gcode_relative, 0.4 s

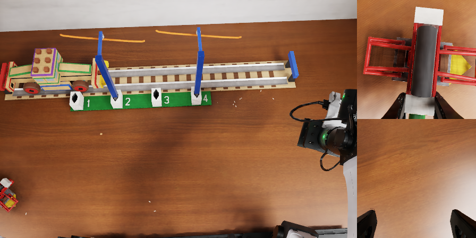R 250 -333 191, 36 -13 -92, -33 -94 0, 68. L 135 556 56, 43 -26 -86, -51 -86 0, 25. Camera 29 22 899, 37 -1 -93, -4 -100 0

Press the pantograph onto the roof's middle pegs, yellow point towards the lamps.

T1 G91 G1 X0.0 Y0.0 Z0.0 A0.0 B0.0 C0.0 S68.5
T2 G91 G1 X66.9 Y18.7 Z51.1 A5.4 B2.2 C5.8 S0.0
